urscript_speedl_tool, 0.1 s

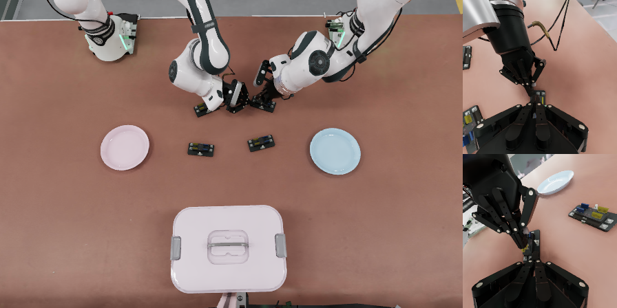R 53 1012 589, 75 66 4, -31 42 -85, 0. L 85 975 593, -41 88 24, 35 -9 93, 3. Camera 1034, -2 94 35, 100 2 0

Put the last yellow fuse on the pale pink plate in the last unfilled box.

speedl(in_tool([0.000, 0.000, 0.000, 0.00, 0.00, 0.00]), a=5) # right
rq_move(255) # right
speedl(in_tool([-0.010, 0.001, 0.017, 0.00, 0.00, 0.00]), a=5) # left
rq_move(255) # left
